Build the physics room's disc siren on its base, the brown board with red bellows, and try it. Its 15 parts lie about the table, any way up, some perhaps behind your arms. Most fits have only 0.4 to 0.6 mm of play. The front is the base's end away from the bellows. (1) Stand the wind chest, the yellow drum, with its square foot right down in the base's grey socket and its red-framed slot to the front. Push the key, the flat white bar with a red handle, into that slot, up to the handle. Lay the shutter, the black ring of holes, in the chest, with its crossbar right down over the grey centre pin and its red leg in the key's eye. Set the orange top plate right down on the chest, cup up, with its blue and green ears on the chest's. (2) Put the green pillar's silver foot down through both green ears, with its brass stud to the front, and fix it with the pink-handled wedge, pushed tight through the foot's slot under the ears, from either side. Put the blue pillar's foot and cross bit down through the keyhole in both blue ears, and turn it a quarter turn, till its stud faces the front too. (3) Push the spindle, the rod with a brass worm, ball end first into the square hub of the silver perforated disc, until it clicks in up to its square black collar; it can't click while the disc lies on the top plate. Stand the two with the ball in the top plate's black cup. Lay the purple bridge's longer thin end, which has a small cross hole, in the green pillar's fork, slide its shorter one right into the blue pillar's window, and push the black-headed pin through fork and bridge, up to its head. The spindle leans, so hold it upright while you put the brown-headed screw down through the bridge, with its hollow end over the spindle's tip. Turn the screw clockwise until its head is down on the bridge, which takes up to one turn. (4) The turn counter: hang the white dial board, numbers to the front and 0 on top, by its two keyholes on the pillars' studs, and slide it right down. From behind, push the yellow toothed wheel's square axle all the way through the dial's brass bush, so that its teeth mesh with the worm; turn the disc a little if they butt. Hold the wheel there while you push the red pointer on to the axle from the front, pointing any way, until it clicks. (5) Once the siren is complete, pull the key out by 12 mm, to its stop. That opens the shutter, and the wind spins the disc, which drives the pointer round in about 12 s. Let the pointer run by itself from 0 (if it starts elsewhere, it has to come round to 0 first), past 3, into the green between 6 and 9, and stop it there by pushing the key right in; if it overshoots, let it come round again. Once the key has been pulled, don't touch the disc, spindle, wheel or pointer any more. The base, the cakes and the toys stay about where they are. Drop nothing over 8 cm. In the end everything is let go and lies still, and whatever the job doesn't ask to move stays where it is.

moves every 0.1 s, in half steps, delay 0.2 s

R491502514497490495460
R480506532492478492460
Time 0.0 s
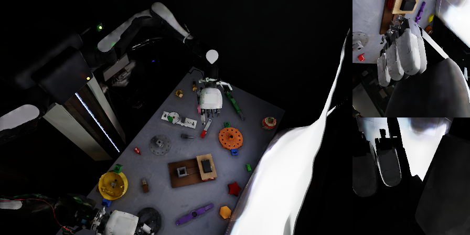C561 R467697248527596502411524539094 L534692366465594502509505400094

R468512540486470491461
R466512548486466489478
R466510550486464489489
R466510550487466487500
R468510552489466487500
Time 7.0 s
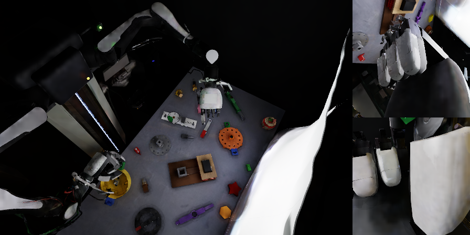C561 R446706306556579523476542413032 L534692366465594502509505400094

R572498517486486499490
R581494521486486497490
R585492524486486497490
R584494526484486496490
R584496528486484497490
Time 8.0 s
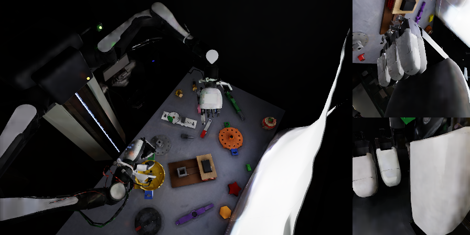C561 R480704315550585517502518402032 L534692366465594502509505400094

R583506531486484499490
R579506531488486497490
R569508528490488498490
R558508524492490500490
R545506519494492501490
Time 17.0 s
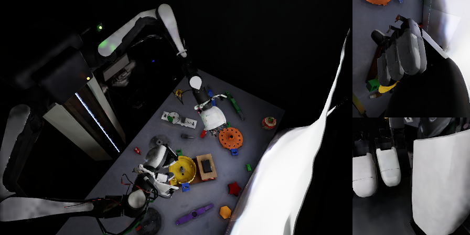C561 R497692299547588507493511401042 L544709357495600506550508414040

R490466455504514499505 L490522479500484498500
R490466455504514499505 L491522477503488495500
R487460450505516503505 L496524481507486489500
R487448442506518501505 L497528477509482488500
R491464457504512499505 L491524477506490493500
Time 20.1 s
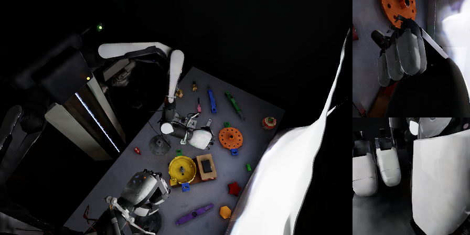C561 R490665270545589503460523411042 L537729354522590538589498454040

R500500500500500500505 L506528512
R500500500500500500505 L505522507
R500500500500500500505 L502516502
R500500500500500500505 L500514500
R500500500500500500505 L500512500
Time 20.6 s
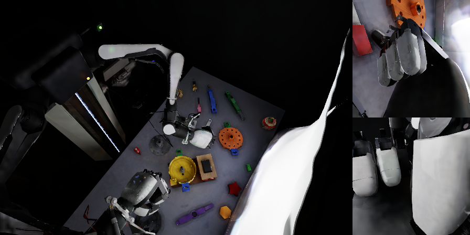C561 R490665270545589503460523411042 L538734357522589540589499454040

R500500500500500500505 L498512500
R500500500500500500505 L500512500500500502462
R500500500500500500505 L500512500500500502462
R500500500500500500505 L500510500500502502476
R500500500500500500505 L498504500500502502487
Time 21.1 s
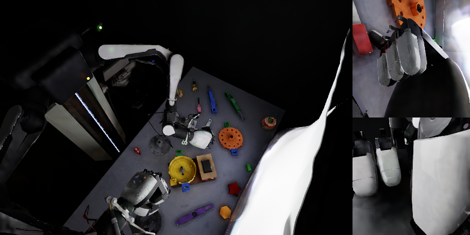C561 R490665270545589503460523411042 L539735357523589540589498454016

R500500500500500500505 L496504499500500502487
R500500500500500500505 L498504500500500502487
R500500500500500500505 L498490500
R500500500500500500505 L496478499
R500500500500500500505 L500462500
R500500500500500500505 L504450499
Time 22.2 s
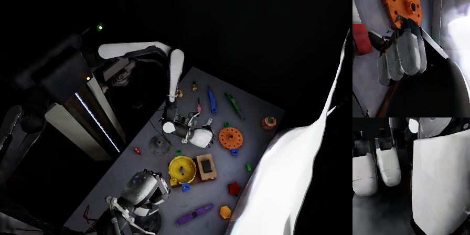C561 R490665270545589503460523411042 L538730356520590539588501453016

R500500500500500500505 L508488502
R500500500500500500505 L506492501
R500500500500500500505 L504496501
R500500500500500500505
R500500500500500500505
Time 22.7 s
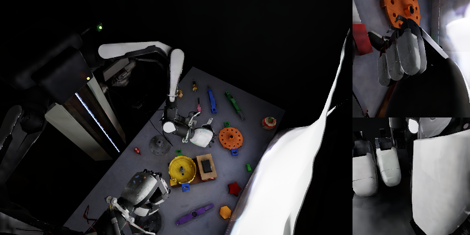C561 R490665270545589503460523411042 L538729357521589540589500454016

R500500500500500500505
R500500500500500500505 L484488490498504500490
R500500500500500500505 L468480478498508498490
R500500500500500500505 L450472466497512497490
R500500500500500500505 L439470461494514499490
R500500500500500500505 L433468460494516499490
R500500500500500500505 L434468458497518497490
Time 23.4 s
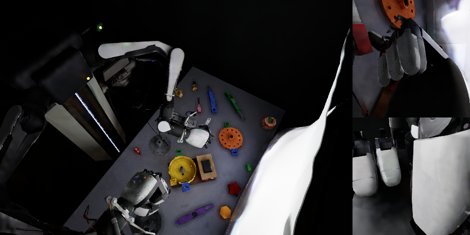C561 R490665270545589503460523411042 L530723352526589536585496448016

R500500500500500500505 L434468458497518497490
R500500500500500500505 L432470456494518499490
R500500500500500500505 L448480466496512501490
R500500500500500500505 L450480466496514499490
R500500500500500500505 L445474463497518497490
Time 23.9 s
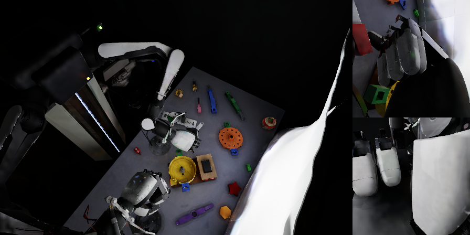C561 R490665270545589503460523411042 L518715344533589531578493438016

R500500500500500500505 L437468455495522497490
R500500500500500500505 L449480464496518499490
R500500500500500500505 L449484462496518499490
R500500500500500500505 L444482456498522498490
R500500500500500500505 L436478446497526497490
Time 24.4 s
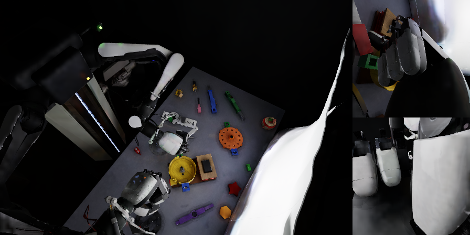C561 R490665270545589503460523411042 L507709336540588524569489428016

R500500500500500500505 L448486457496520499490
R500500500500500500505 L449494455498516500490
R500500500500500500505 L444496450500518500490
R500500500500500500505 L434494438498522500490
R500500500500500500505 L448498451498516500490
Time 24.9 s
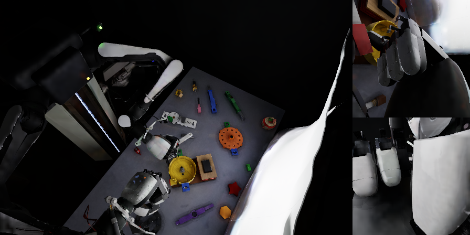C561 R490665270545589503460523411042 L498705328545587518558487420016

R500500500500500500505 L448502451500514500490
R500500500500500500505 L445506446502514500490
R500500500500500500505 L434506438502516502490
R500500500500500500505 L446506451502512502490
R500500500500500500505 L446508451502512502490
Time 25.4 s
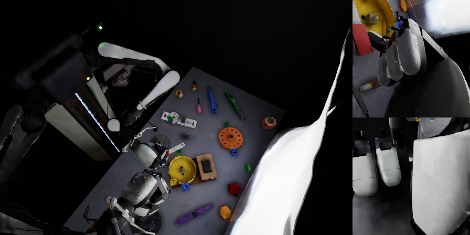C561 R490665270545589503460523411042 L486705315549586513547486413016

R500500500500500500505 L443512446502512500490
R500502500500500500505 L436512438502514500490
R500500500500500500505 L445510453502512502490
R500500500500500500505 L448514451503514505490
R500500500500500500505 L449520447505514503490
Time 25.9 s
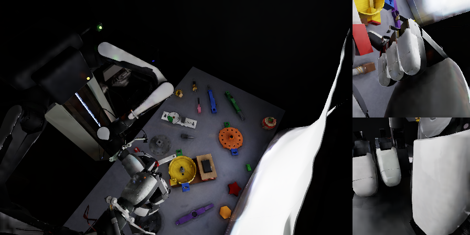C561 R490665270545589503460523411042 L476707305550586511540488409016

R500500500500500500505 L444526438506514501490
R500500500500500500505 L451520454503512503490
R500500500500500500505 L459532456505514503490
R500500500500500500505 L471540456507516504490
R500500500500500500505 L479546458508516502490
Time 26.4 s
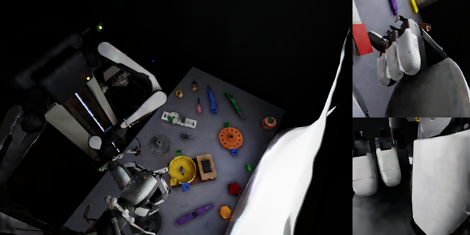C561 R490665270545589503460523411042 L467712293550586509531492405016

R500500500500500500505 L480538469506512501490
R500500500500500500505 L488534481505510503490
R500500500500500500505 L497530485505508503490
R500500500500500500505 L502528490506506501490
R500500500500500500505 L504524493504504501490
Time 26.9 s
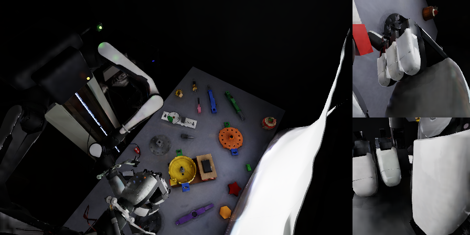C561 R490665270545589503460523411042 L466719287549587509522497403016

R500500500500500500505 L501520496504504501490
R500500500500500500505 L498514498
R500500500500500500505 L504508501
R500500500500500500505 L508504502
R500500500500500500505 L512504503
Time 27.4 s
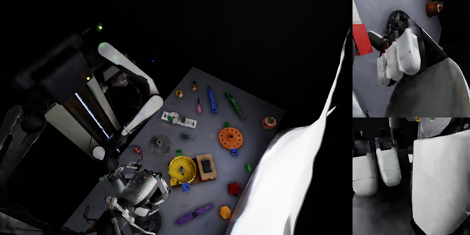C561 R490665270545589503460523411042 L466722287549586509521499402016

R500500500500500500505 L514504503
R500500500500500500505 L512504503
R500500500500500500505 L505502503
R500500500500500500505
R500500500500500500505
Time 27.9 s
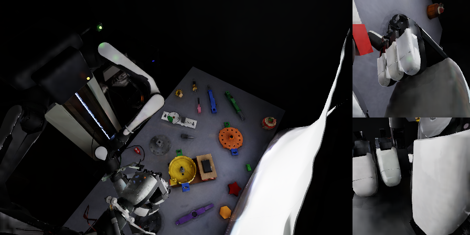C561 R490665270545589503460523411042 L469722287550586510521499402016

R500500500500500500505 L498504500
R500500500500500500505 L496504499
R500500500500500500505 L498504502
R500500500500500500505
R500500500500500500505
R500500500500500500505
R500500500500500500505
R500500500500500500505 L502498502
R500500500500500500505 L502498502
R500500500500500500505 L503498505
R500500500500500500505 L505498505
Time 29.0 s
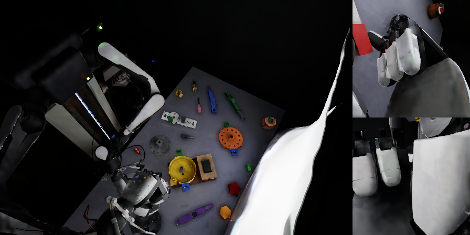C561 R490665270545589503460523411042 L469723287550586510520499402016

R500500500500500500505 L503498503
R500500500500500500505
R500500500500500500505 L504500501
R500500500500500500505 L506500501
R500500500500500500505 L510500502
R500500500500500500505 L510500502
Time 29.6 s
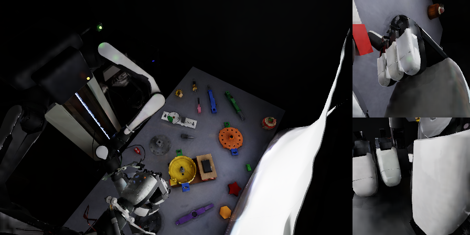C561 R490665270545589503460523411042 L470722288550586510520499402016

R500500500500500500505 L510500502
R500500500500500500505 L508500502
R500500500500500500505 L508500502
R500500500500500500505 L510500502
R500500500500500500505 L508500502
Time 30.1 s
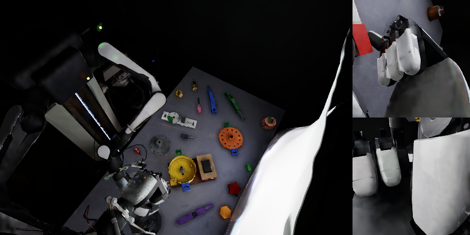C561 R490665270545589503460523411042 L471722288550586510520499402016

R500500500500500500505 L506500501
R500500500500500500505 L503500503
R500500500500500500505
R500500500500500500505
R500500500500500500505 L504500499500498498490
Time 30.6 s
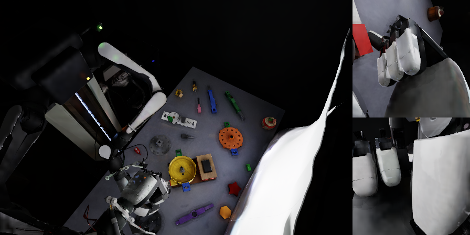C561 R490665270545589503460523411042 L472722288550586510520499402016

R500500500500500500505 L507502495503496497490
R500500500500500500505 L507500497498496500490
R500500500500500500505 L508496500493498503490
R500500500500500500505 L508494500498500502490
R500500500500500500505 L513498499506498501490
R500500500500500500505 L513500499502498498490
R500500500500500500505 L510502500495500497490
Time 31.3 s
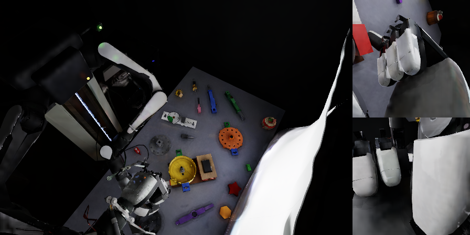C561 R490665270545589503460523411042 L474722288549586511522499402016

R500500500500500500505 L511500505498502498490
R500500500500500500505 L512500509506504501490
R500500500500500500505 L518496504502500500490
R500500500500500500505 L520496501494496501490
R500500500500500500505 L520498501497496497490
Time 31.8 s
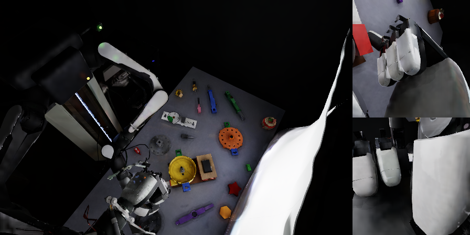C561 R490665270545589503460523411042 L475722288549587509520499402016

R500500500500500500505 L521500505503498497490
R500500500500500500505 L518502504
R500500500500500500505 L516500504
R500500500500500500505 L510500502
R500500500500500500505 L504500501
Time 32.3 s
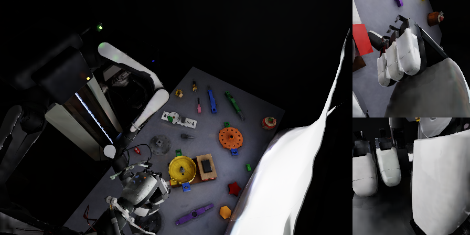C561 R490665270545589503460523411042 L477722288549587509521499402016

R500500500500500500505
R500500500500500500505
R500500500500500500505
R500500500500500500505
R500500500500500500505 L502500500502500498490
R500500500500500500505 L500500500504500499490
R500500500500500500505 L502498502500502502490
R500500500500500500505 L505496503493502503490
R500500500500500500505 L512496503496500501490
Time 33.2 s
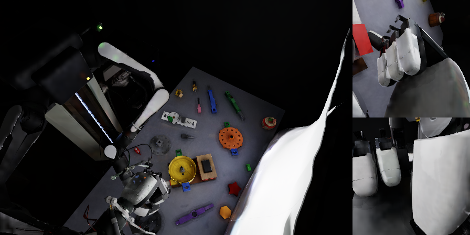C561 R490665270545589503460523411042 L478722288549587509521499402016

R500500500500500500505 L516500504502498498490
R500500500500500500505 L512502503
R500500500500500500505 L512500501
R500500500500500500505 L512500501
R500500500500500500505 L512500503
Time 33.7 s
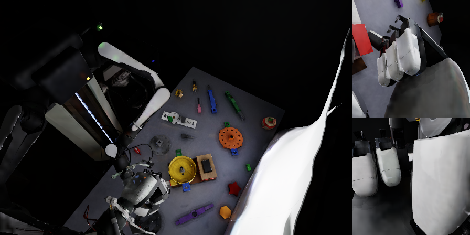C561 R490665270545589503460523411042 L478722288548587508520498402016

R500500500500500500505 L510500502
R500500500500500500505 L510500502
R500500500500500500505 L510500502
R500500500500500500505 L508498502
R500500500500500500505 L508498502
R500500500500500500505
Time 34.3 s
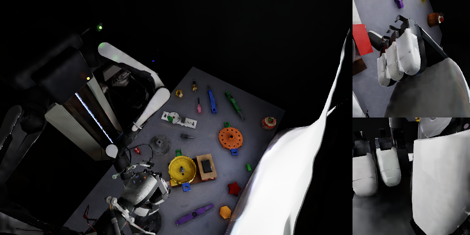C561 R490665270545589503460523411042 L479722289549587510521499402016

R500500500500500500505 L496500499
R500500500500500500505 L494500499
R500500500500500500505 L494500501
R500500500500500500505 L494500499
R500500500500500500505 L494500499
R500500500500500500505
R500500500500500500505 L496500499
R500500500500500500505
R500500500500500500505 L500500500502502502490
R500500500500500500505 L502502502502504502490
R500500500500500500505 L507498504497504503490
R500500500500500500505 L511496505493502503490
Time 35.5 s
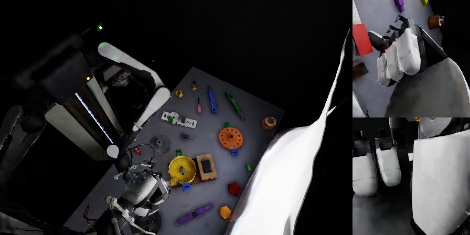C561 R490665270545589503460523411042 L480722289549587510521499402016

R500500500500500500505 L516498504498500502490
R500500500500500500505 L516500500506498501490
R500500500500500500505 L514504501502498498490
R500500500500500500505 L518504502495498495490
R500500500500500500505 L521504507499502496490
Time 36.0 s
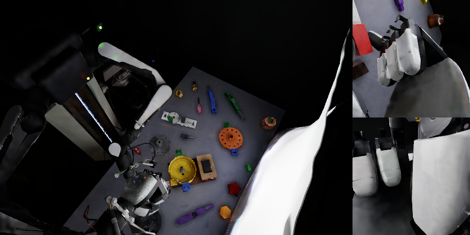C561 R490665270545589503460523411042 L480722289546588508520498402016

R500500500500500500505 L522500509506502499490
R500500500500500500505 L527498506502498500490
R500500500500500500505 L532496503494494499490
R500500500500500500505 L534498506498496498490
R500500500500500500505 L525502506503498497490
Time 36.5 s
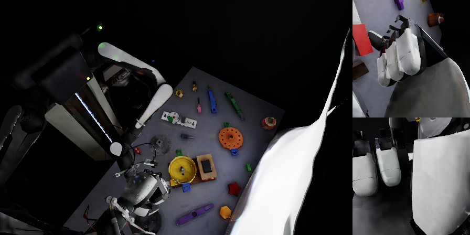C561 R490665270545589503460523411042 L482722289546589507520497402016

R500500500500500500505 L513502505
R500500500500500500505 L510502502
R500500500500500500505 L508502502
R500500500500500500505 L508502502
R500500500500500500505 L508500502
R500500500500500500505 L505500503
R500500500500500500505 L505500503
R500500500500500500505 L504500501
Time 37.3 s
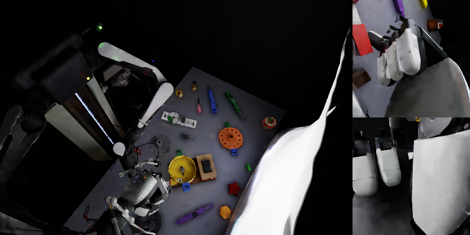C561 R490665270545589503460523411042 L485722290547588508520498402016

R500500500500500500505 L504500501
R500500500500500500505 L502502502503502497490
R500500500500500500505 L500504502505502495490
R500500500500500500505 L503500503498502498490
R500500500500500500505 L507496504492502498490
R500500500500500500505 L512496503498500500490
R500500500500500500505 L514498501508498500490
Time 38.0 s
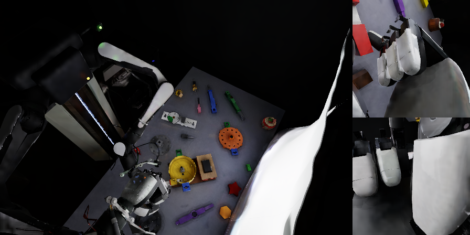C561 R490665270545589503460523411042 L485722290548588506519497402016

R500500500500500500505 L512498501504498499490
R500500500500500500505 L510498500
R500500500500500500505 L506500501
R500500500500500500505 L504500501
R500500500500500500505 L504498501
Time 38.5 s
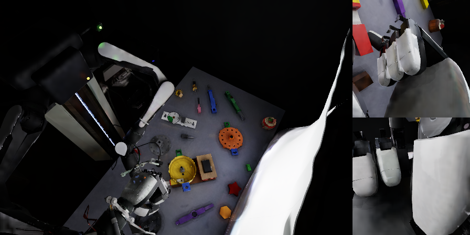C561 R490665270545589503460523411042 L486722290547588508519499402016

R500500500500500500505 L504498501
R500500500500500500505
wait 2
L502500500
L500502500503498497490
L503498503498500498490
L505496503494500499490
L512498503
L514500501502498498490
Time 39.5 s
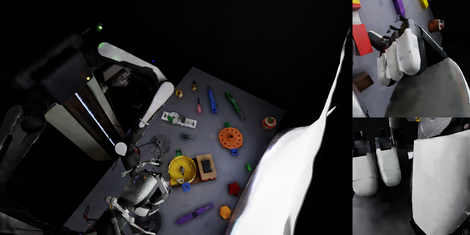C561 R490665270545589503460523411043 L487722290548587507519497402016

L510500500
L506500501
L506500501
L506500501
L504500501
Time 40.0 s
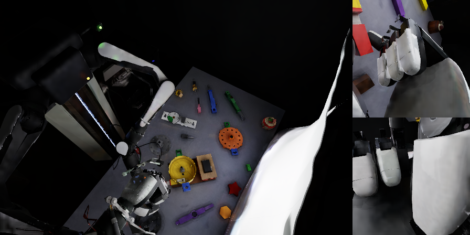C561 R490665270545589503460523411043 L488722290549587508519498402016

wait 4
L500502500
L500504502502500498490
L503502503498502500490
L507500504494502501490
L512500503498500500490
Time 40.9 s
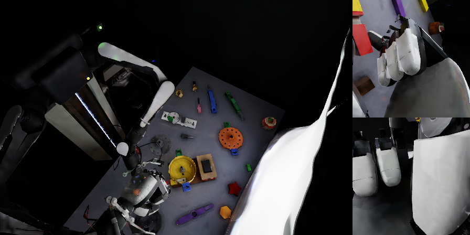C561 R490665270545589503460523411043 L489722291549587508520497402016

L512502503
L508502502
L506502501
hold
hold
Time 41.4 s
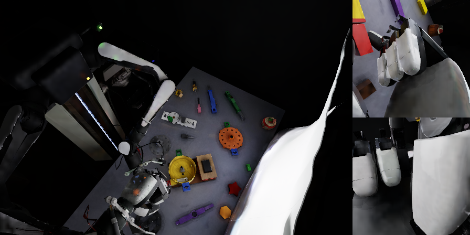C561 R490665270545589503460523411043 L490722291550587508520497402016

L498502500502500502525
L498502500502500502525
L498502498500502500519
L487504493499504504512
L481504492499506504508
L485504494499504504506
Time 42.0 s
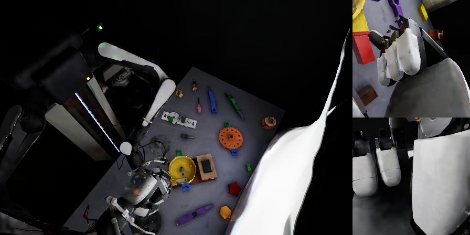C561 R490665270545589503460523411043 L493722292551585509522498402030

L490504498500502502505
L494502499
L494500499
R495516495505514503481 L488484497
R492530490511530505481 L480468497
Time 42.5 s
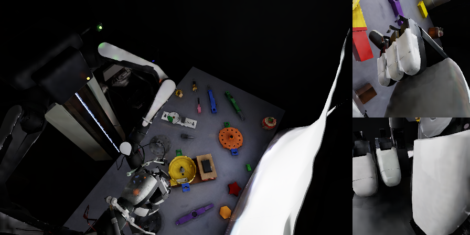C561 R490665270545589503460523411043 L492722291550586509521498402031

R485542486513538507487 L493444505500494502500
R483542486513538507495 L509430512499486506500
R486528491509526504500 L515446514497486503500
R488524491507520504500 L543464528498484502500
R490524491509522504500 L556482542501484504500
